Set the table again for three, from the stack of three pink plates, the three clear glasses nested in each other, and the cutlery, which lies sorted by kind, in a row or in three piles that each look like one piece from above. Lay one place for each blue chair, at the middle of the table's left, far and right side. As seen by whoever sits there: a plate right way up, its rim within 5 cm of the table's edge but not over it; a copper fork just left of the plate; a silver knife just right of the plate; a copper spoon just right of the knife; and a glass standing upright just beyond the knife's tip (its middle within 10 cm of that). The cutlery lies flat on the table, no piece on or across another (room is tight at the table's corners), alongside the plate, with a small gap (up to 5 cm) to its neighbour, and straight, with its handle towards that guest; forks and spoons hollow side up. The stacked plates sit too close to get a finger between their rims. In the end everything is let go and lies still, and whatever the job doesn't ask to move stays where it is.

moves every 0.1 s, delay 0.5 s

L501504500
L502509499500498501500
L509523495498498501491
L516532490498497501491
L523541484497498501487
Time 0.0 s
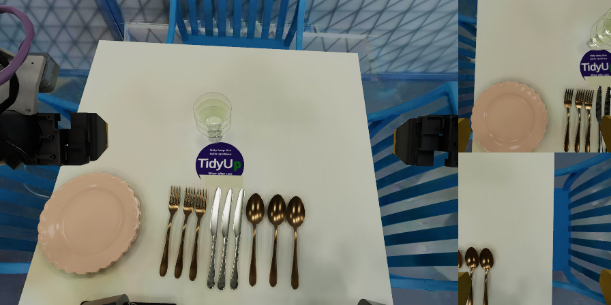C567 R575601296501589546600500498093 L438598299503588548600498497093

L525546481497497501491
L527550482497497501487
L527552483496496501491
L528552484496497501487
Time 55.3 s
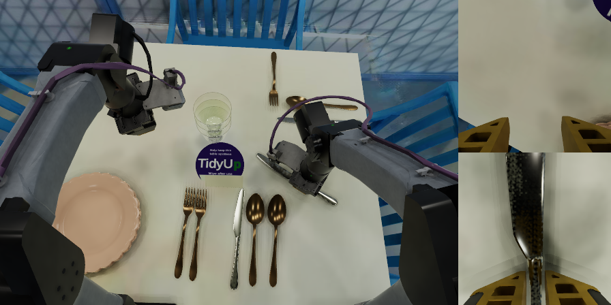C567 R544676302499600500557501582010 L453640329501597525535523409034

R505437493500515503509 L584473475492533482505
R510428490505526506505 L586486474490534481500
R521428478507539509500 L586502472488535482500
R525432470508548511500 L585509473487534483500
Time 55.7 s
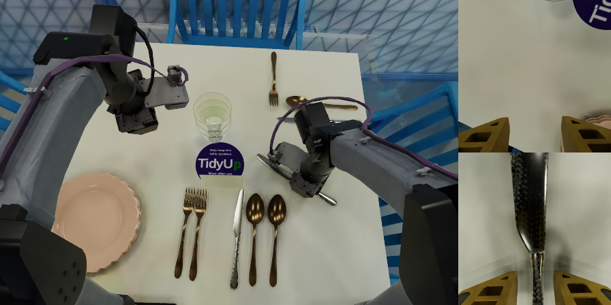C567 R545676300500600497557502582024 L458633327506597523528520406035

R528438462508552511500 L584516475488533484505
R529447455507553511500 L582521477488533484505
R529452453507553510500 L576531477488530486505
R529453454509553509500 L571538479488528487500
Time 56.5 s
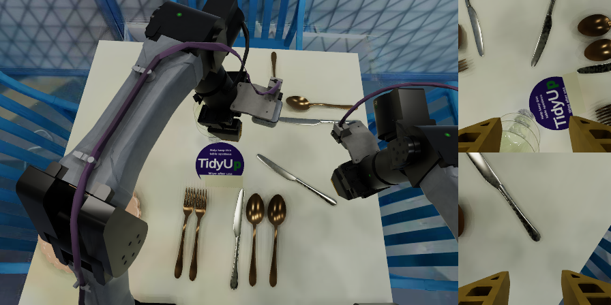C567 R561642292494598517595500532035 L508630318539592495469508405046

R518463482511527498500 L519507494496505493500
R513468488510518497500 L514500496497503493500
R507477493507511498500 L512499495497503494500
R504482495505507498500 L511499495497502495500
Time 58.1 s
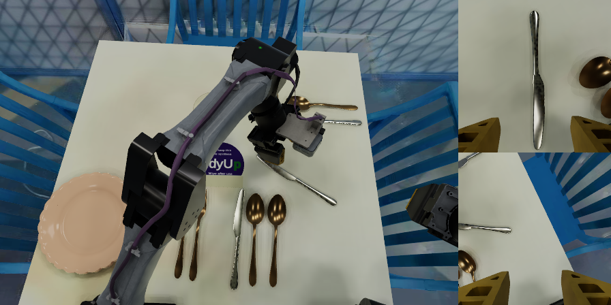C567 R578617274513591540588508454035 L531649312544585469443500418048

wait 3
L506506502502498500500
L513511503504497498500
L524525497504497498490
L532533491504497498490
L537535486504497497486
L538535485504497497491
L530534488504497498491
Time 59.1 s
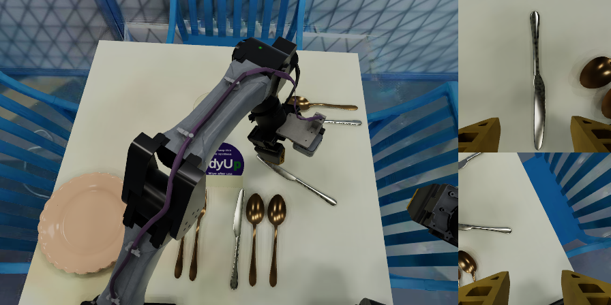C567 R578617274514590540588508453035 L532650312544584470443500418048

L523533493503497498495
L511531497501497500500
L502529499500497502500
L499520500500497502500
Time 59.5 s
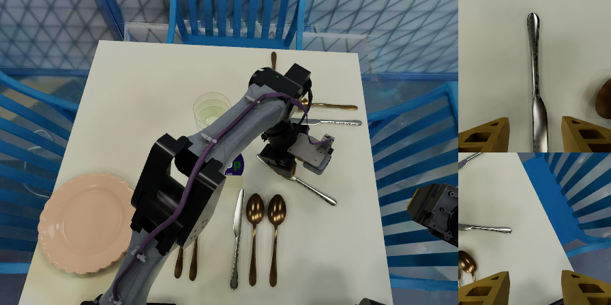C567 R578617274514590540588508453035 L539663306543584468442499419032

L499511501500497501500
L500506503
L500506502
L500506501
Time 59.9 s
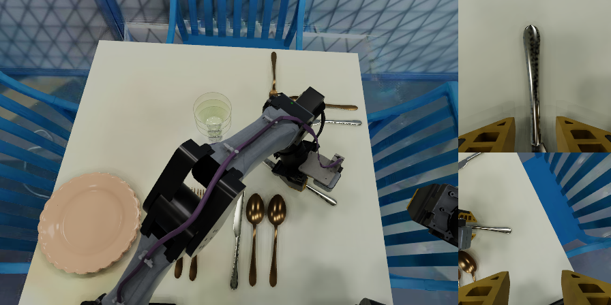C567 R578617274514590540588508453035 L546672301544584468441500419026

L499506501
L499505501
L499503501
L500501502
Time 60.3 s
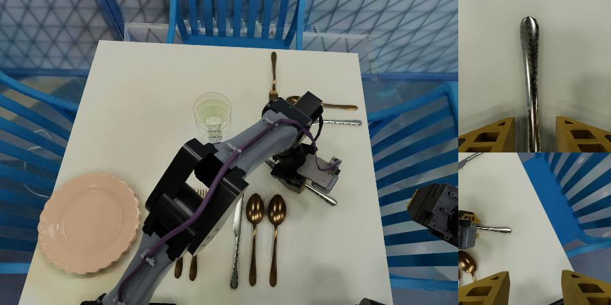C567 R578617274514590540588508453035 L545674301543584468441500419026

hold
hold
hold
L499501500501500501474
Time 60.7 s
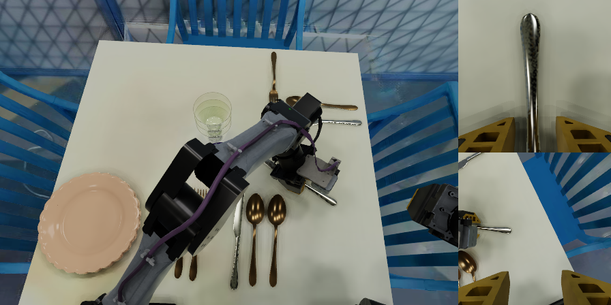C567 R578617274514590540588508453035 L545675301544584469442499418026

L499501500501500501474
L499501500500500501492
L499501500500500501492
L499501500500500501492
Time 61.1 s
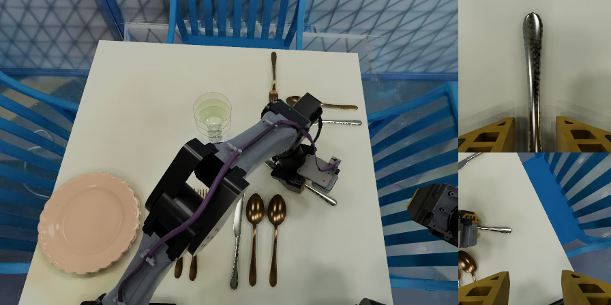C567 R578617274514590540588508453035 L545675301544584469443499418026

hold
L495493498499501502492
L490486495497501504492
L486468496496501504492
L483451498496501504492
L486436503
L488426507
L489421517502496495492
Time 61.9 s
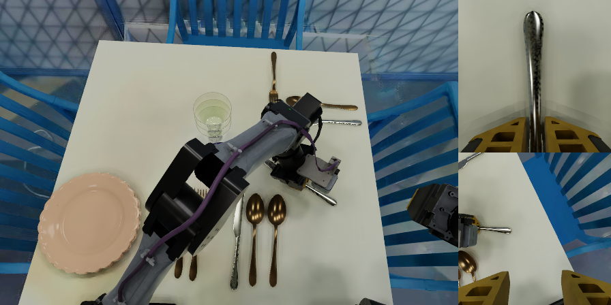C567 R578617274514590540588508453035 L545675301543585469443499418009

L491421524503492493492
L493422535506485489492
L498417546509479486492
L498415557511473482492
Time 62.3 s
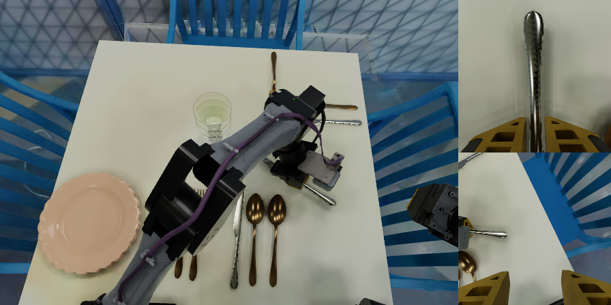C567 R578617274514590540588508453035 L543668301538586466443493418009

L498409566513469479492
L493408575515464476492
L490404583517460473492
L479408586517457473492
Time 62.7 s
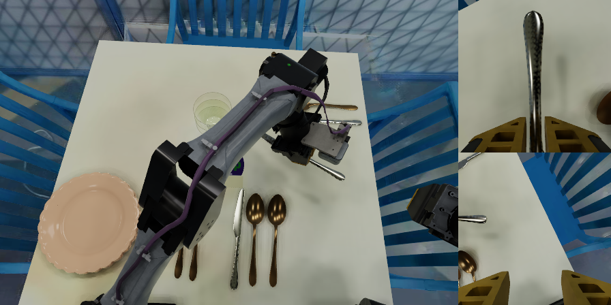C567 R578617274514590540588508453035 L543651311545586475450501413009

L470407587518454473492
L456418583516453475492
L446430579513452476492
L438446573510452479492
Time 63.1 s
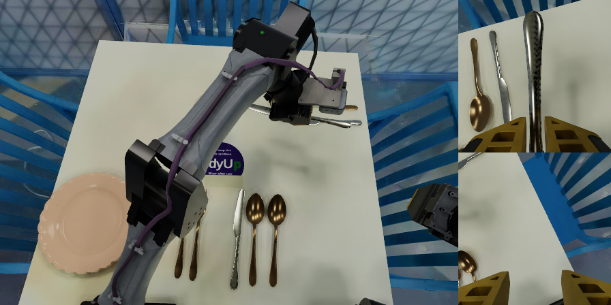C567 R578617274514590540588508453035 L540636330559581498481512403009

L433455570508452481492
L429465561507454484492
L427471554506456486492
L426487544503460490492
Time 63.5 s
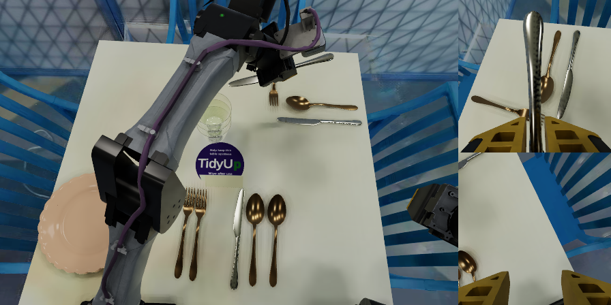C567 R578617274514590540588508453035 L529626354563571532528518406009

L426496537501462493492
L429509529498466495492
L431523523495469497492
L436536518493473499492
